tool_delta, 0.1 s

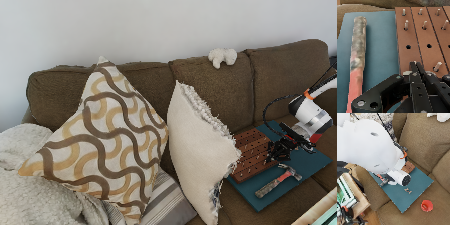R 522 785 681, -73 59 -35, -44 0 90, 4. Camera 880, 3 60 80, 100 -5 0

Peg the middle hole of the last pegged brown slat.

R500500500500500500496
